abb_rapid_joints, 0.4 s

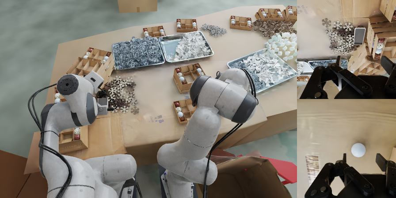R joints -27 20 -17 -130 11 149 -64, 382 -547 67, 0 0 -100, -17 99 0, 68. L joints 3 -62 7 -161 3 126 5, 347 230 387, 45 1 -89, -2 100 0, 88. Camera -158 -11 1125, 54 -2 -84, -7 -100 -2
T_ROB_R: MoveAbsJ [-27.3,19.7,-17.3,-129.6,11.2,148.6,-63.7], vmax, fine, tool0;
T_ROB_R: g_MoveTo 67.7;
T_ROB_L: MoveAbsJ [3.4,-62.2,7.2,-161.0,3.1,126.2,5.0], vmax, fine, tool0;
T_ROB_L: g_MoveTo 87.6;

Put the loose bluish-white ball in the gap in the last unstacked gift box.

T_ROB_R: MoveAbsJ [-28.5,24.0,-15.5,-128.9,13.4,152.1,-65.1], vmax, fine, tool0;
T_ROB_R: g_MoveTo 68.3;
